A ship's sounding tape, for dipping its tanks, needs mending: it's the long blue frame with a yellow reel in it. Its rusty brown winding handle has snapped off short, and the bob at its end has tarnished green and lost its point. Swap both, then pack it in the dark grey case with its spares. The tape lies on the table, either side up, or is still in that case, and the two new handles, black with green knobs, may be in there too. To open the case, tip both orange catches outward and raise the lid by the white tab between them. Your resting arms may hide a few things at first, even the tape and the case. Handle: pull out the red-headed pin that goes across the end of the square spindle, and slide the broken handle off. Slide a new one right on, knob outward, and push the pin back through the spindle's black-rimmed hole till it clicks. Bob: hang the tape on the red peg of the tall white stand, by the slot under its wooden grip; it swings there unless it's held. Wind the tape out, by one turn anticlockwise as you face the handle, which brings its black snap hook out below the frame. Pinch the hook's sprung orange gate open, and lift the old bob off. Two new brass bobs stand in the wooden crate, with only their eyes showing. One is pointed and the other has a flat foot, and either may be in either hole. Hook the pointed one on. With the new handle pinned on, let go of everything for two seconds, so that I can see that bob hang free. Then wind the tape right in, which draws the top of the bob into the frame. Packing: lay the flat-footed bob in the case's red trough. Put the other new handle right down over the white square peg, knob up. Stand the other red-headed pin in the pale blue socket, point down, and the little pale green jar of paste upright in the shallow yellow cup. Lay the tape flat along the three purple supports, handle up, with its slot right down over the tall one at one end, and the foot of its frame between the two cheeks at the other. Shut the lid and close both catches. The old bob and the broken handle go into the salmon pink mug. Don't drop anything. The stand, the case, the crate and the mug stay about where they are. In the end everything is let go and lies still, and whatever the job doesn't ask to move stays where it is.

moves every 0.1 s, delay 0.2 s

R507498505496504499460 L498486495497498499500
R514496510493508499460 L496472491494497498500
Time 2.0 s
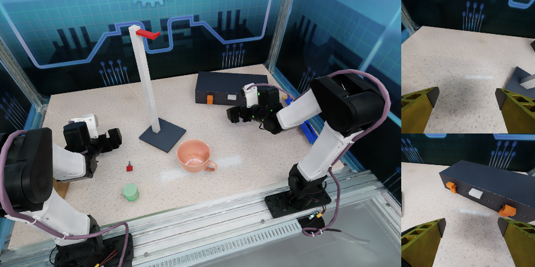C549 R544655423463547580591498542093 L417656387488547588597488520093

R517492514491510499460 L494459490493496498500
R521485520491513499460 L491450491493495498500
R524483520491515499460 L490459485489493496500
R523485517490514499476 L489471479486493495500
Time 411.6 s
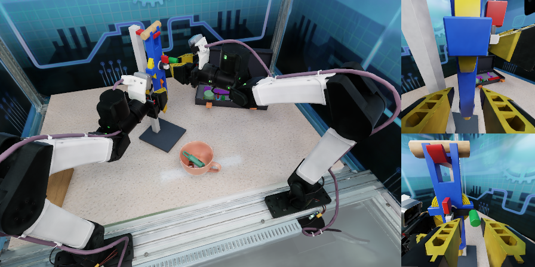C549 R484594405411497545545502589034 L473611397542499591591500458044

R500503501
R500503501
R500503501
R500503501
R500503501
R500503501
R505503499 L498500494
R511503497 L495500489
R515504493 L492502484
R519506490 L491511481497500501500
R525515489497500497500 L488521476494500501500
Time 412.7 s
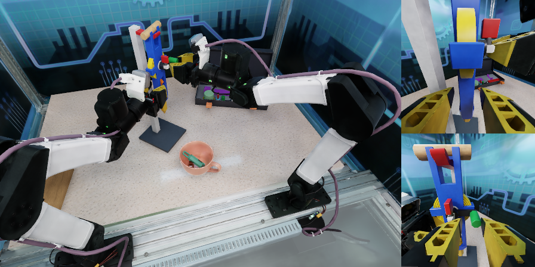C549 R485593404410495544544501590034 L472607396542496590591501458044

R529520488496500496500 L486525472492500501500
R526526485497499495500 L480528472487496498500
R521530481498498493500 L476530475483492495500
R507539477499495491500 L473536480479488492500
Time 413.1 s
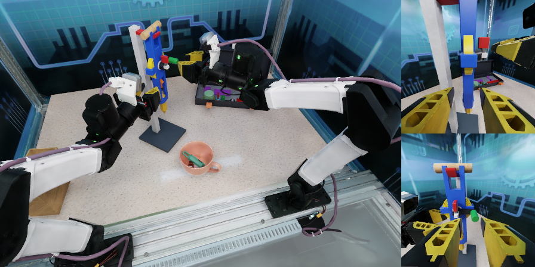C549 R492590400410492544544500590034 L468604389541493591591501459044

R497545475501493489500 L468543484475484490500
R489549474502492487500 L464549486472481489500
R486547471504490487500 L462550486470480488500
R485545470505490487500 L461551485470479488500
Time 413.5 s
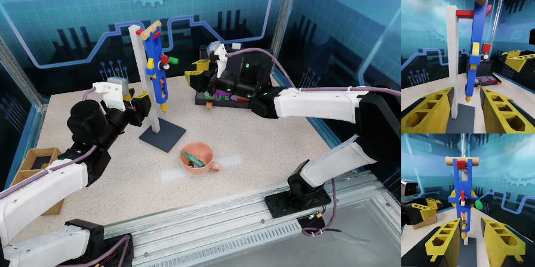C549 R495595394409496540540496591034 L462602381534496594593490465044

R485546472505490487500 L461551485470479488500
R485548472505490487500 L462547484471479488500
R485550473505490487500 L462541483472478488500
R485552472505490486500 L462534482474478488500
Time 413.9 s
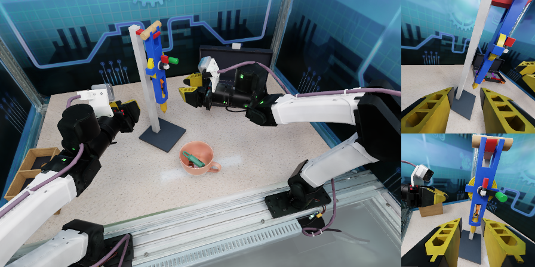C549 R491602385405501530530486594034 L452609376520512597595473484044

R486550472506490487500 L462531481475478488500
R486549472506490487500 L462532479475479488500
R487549472506491487500 L463533478475479488500
R486548474506491487500 L464533477475480488500
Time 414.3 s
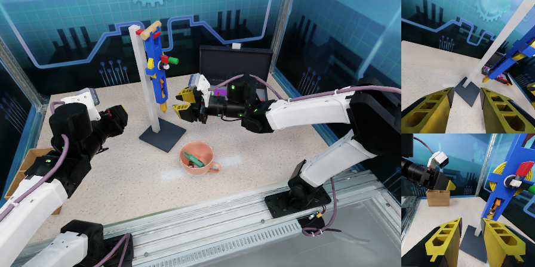C549 R485611376402508521518478596034 L443613371505529596592460507044

R486548475506491487500 L466532476476480488500
R486548478506492487500 L467531474476481488500
R486546479506492488500 L470531474476482487500
R491535486505495491500 L471531474475482486500
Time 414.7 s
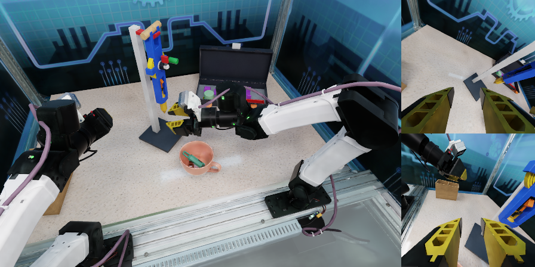C549 R480620368402516511506470595034 L431616366491545589583453532044

R496525493503498494500 L475531474475484485500
R500516498502500496500 L476533474475484485500
R501515500500500496500 L478534472475485484500
R500515499500500496500 L479532472476485483500
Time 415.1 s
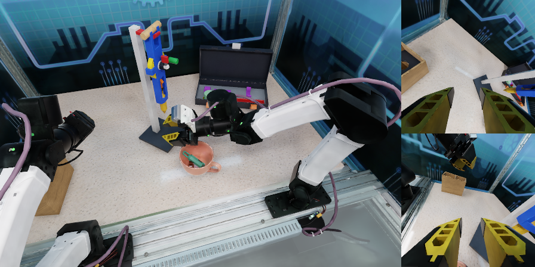C549 R477626364403522506498465594034 L420618360479558578568451554044

R500515499499500496500 L480530472476485483500
R501514499499501497500 L481528472477486483500
R501511499 L483528471477486483500
R502508500 L483528470477486482500
